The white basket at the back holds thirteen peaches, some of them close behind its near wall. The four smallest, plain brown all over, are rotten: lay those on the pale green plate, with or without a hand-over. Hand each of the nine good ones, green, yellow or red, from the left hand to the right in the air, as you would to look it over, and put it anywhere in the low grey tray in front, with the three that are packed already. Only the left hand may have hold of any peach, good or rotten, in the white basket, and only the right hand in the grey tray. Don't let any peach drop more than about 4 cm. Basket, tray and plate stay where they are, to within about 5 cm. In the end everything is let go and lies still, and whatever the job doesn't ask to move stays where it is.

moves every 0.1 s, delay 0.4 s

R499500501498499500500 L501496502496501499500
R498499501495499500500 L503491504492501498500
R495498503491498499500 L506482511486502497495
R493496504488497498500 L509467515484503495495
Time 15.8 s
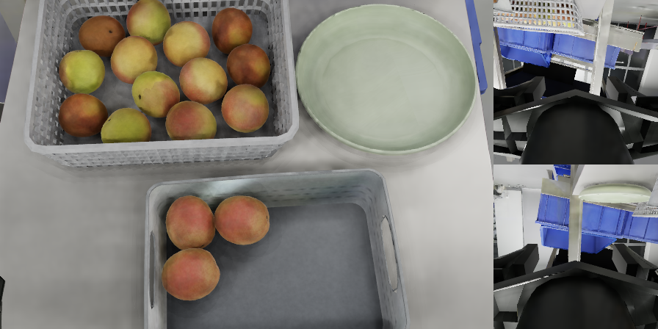C562 R571655296493518598400504493085 L429647296509506599401508509085

R489494506486495498495 L512462522482503494494
R487494508484494499495 L514464526481502493500
R484494509484493500500 L517469530479502494500
R482494509484492500500 L518472533479501494500
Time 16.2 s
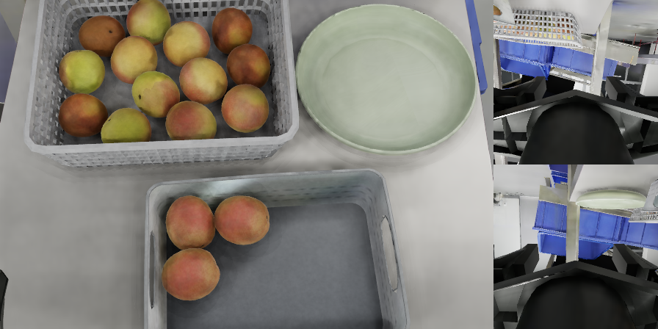C562 R569656296492524597401504490085 L429648298509520597401510507081

R480494510485490500500 L520477536479500496500
R479494511486490501500 L520481538480499497500
R485496508490492501500 L514485526487500498500
R485495508491492502500 L514488526488499499500
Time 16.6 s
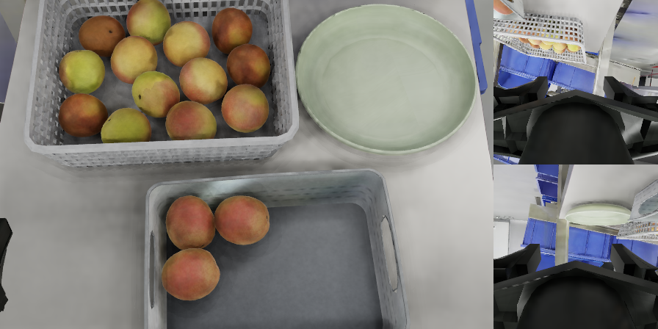C562 R565654299485541590402504482081 L433641306513544589402518505077

R482495509490490502500 L517491529486499499500
R483495508492491503500 L516489525489499499500
R481494508492491504500 L517494526488499500500
R479495509491491505500 L519497527487498500500
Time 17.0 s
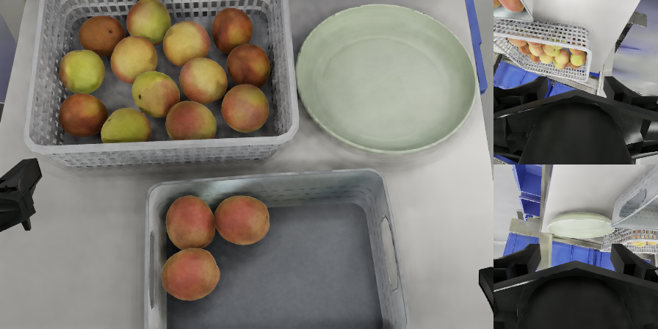C562 R560653301478552582404501473081 L437639316513563577402522499077

R480495508492491504500 L517495524489498500500
R475493510491489506500 L517499523488498501500
R470492512491486507500 L518502522488497502500
R467491512491485508500 L519502521488497502500
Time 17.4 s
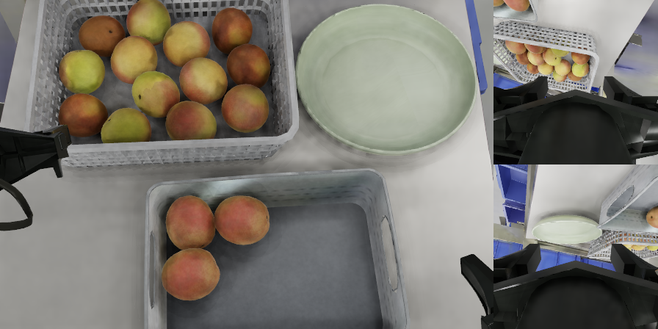C562 R554651305469560574407498463081 L443643327512577563403521493077

R467490512492485509500 L518504518488497503500
R468490510493486509500 L516503515490497503500
R470490507494486509500 L513500510491498503500
R473489504495488509500 L510495506493498502500
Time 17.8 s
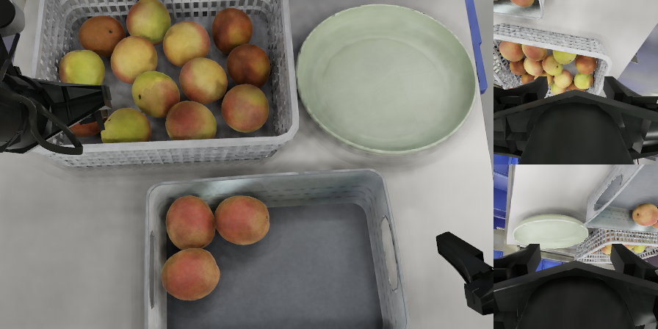C562 R549650310462564566411492456081 L448648336510586550403519487077

R477490500495490509500 L507489503496498502500
R479490497496491508500 L506485500497498501500
R481490495497492508500 L505483497498499501500
R482489494497492508500 L503482496
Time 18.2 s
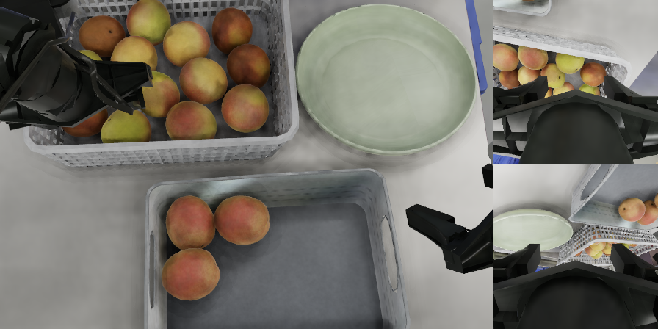C562 R542649316451567556417485446081 L454657344505593536403513481077

R482488494497492508500 L503480495499499501500
R482488493497493508500 L503479495
R483488493498493508500 L503479495499499501500
R483488492498493508500 L502479494
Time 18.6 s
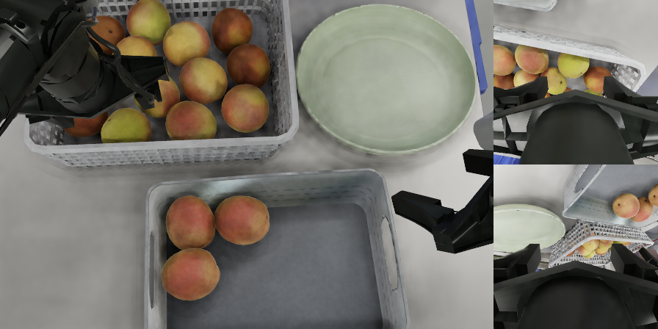C562 R538649320446567551421480442081 L456663348503596529403509478077

R484488490498493508500 L501476493
R485487488498494507500 L500473492
R487487487498495507500 L499471492
R487487487498495507500 L499470491
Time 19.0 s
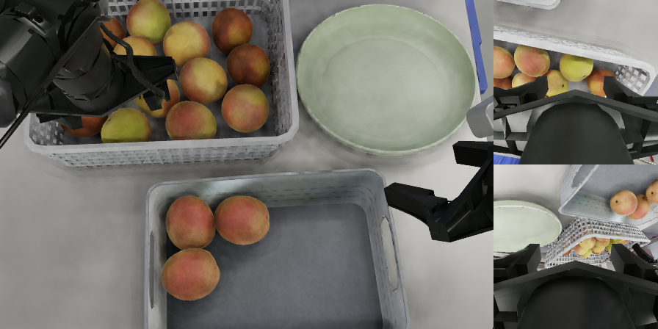C562 R536649322443566549423479440081 L458666349502597526403508477077

R487488487498495507500 L498470491
R487488487498495507500 L498471491
R489490488498495505500 L498474492
R493492490499496503500 L498481494
